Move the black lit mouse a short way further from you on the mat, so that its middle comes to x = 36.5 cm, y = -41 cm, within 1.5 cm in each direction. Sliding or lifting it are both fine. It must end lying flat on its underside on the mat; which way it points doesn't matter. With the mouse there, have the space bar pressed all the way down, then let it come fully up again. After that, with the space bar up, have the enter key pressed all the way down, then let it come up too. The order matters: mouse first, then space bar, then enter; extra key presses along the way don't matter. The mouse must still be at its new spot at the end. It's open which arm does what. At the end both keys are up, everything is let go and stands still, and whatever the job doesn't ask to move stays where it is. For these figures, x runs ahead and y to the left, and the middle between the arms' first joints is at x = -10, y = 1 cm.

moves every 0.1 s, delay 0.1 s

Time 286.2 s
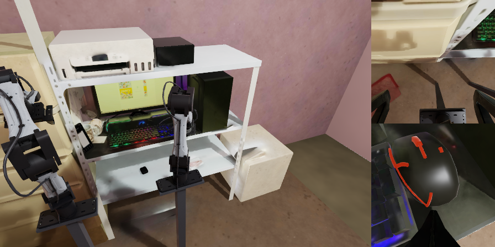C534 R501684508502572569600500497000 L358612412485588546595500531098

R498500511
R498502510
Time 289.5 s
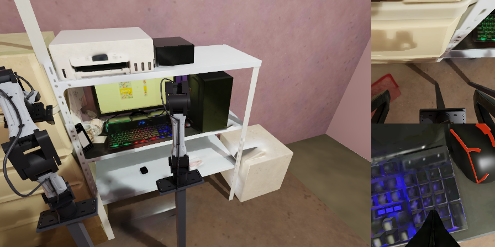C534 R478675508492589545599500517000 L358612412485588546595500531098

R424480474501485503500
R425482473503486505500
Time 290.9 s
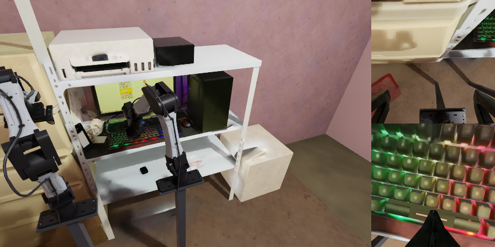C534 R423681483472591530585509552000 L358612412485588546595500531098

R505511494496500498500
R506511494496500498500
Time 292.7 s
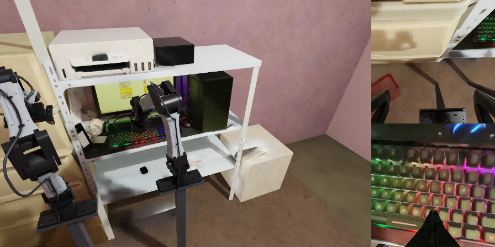C534 R433675493473589537589509544000 L358612412485588546595500531098

R551493532507505496500
R548503527505503494500
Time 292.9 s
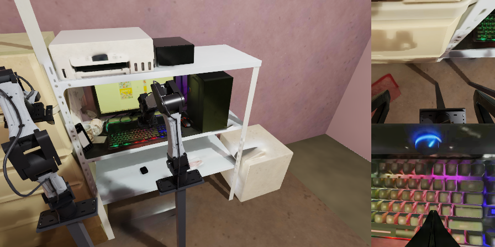C534 R442674500476588541592507539000 L358612412485588546595500531098

R532512513500500494500
R518521500496498494500
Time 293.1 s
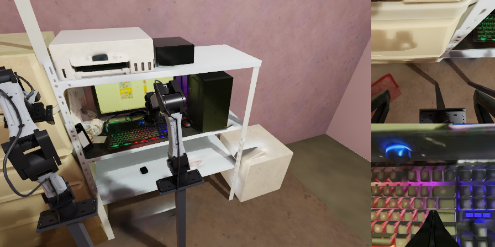C534 R449675504479588543593505536000 L358612412485588546595500531098

R508518494495497495500
R507514493496498496500
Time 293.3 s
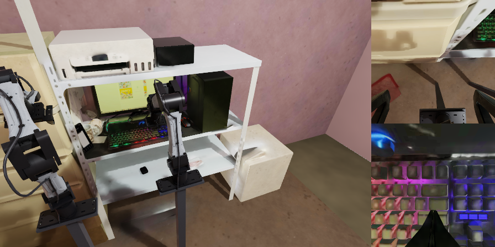C534 R451679504481590540593503536000 L358612412485588546595500531098

R507511494496499497500
R507512493496499497500
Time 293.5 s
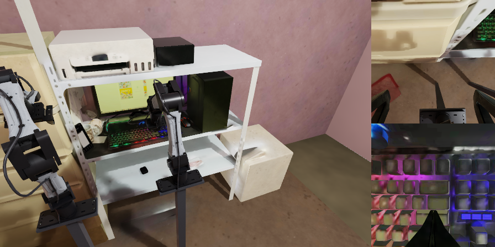C534 R451681503482591538593503536000 L358612412485588546595500531098

R507511493496499497500
R507511493496499497500
R507511494496499497500
R506511494497499497500
R506511494497499497500
R507511493496499497500
R507511493496499497500
R507511493496499497500
R507511494497499497500
R506511494497499497500
R507511493496499497500
R507511493496499497500
R507511493496499497500
R509494492500500498500
R510477491504502499500
R518460485508503500540
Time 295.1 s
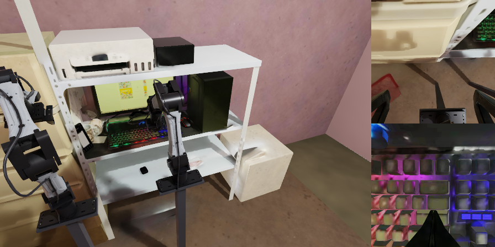C534 R452681503483591537593503536000 L358612412485588546595500531098

R525443481514504502540
R531436479518505504540
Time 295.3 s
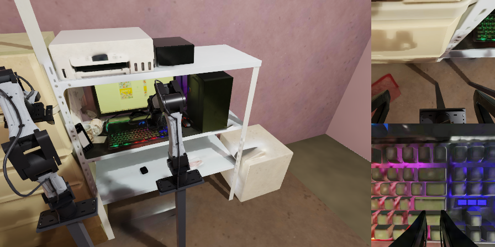C534 R454677499483591539593502536029 L358612412485588546595500531098

R537440475518506504540
R538455472515506502540
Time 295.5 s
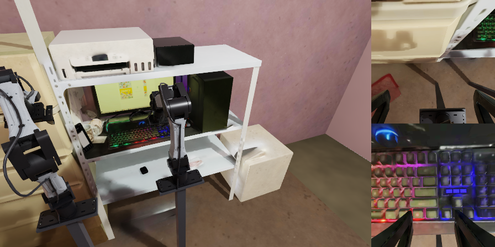C534 R458667496481586547594502533060 L358612412485588546595500531098

R536465472514504502529
R524478482510502500514
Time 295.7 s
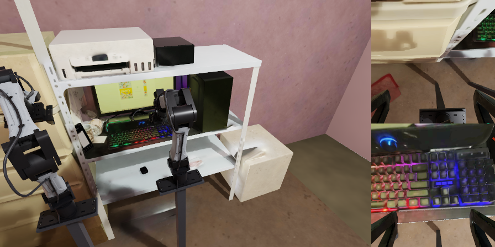C534 R464660491481582554596502529089 L358612412485588546595500531098

R513487490506500499500
R505494496503499499500
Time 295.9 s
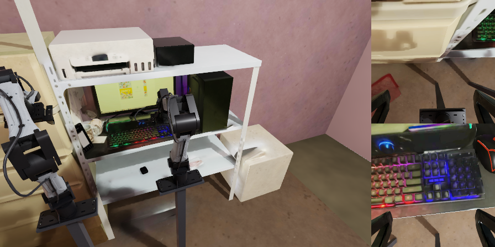C534 R468657489482579559596501528098 L358612412485588546595500531098

R504496496
R504496496
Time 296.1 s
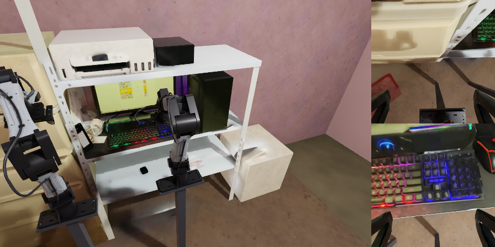C534 R468657489482579559596501528098 L358612412485588546595500531098

R504496496
R504496496
R504495497
R504495497
R504494498
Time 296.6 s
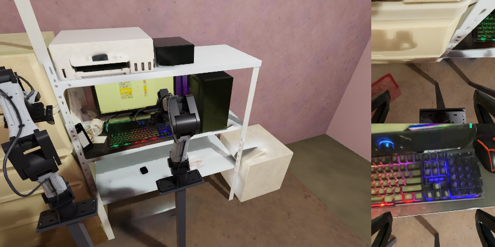C534 R468657489482579558596501528098 L358612412485588546595500531098

R504495498
R503495498
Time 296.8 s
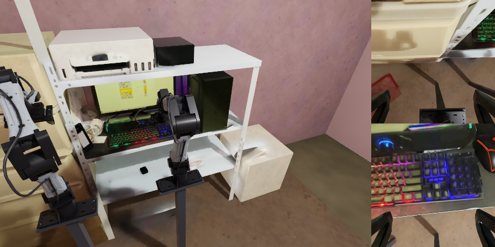C534 R468657489482579558596501528098 L358612412485588546595500531098

R503495498
R502494498
R502494498
R502494498
R502494498
R502494498
R502495498
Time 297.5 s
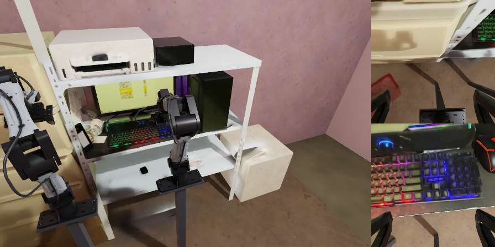C534 R468656488482579559596501528098 L358612412485588546595500531098

R502498499
hold
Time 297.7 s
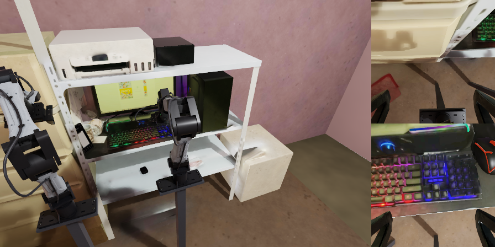C534 R468656488482578560596500528098 L358612412485588546595500531098

hold
hold
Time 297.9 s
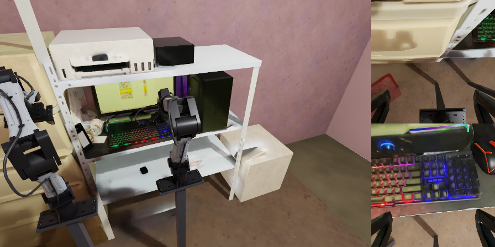C534 R469656488482578560596500528098 L358612412485588546595500531098

hold
hold
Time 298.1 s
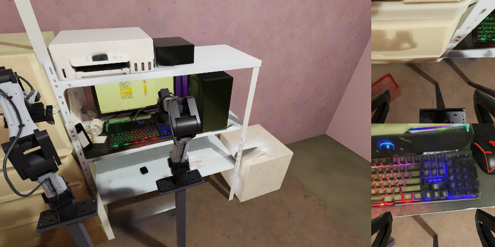C534 R469656488482578560596500528098 L358612412485588546595500531098

done
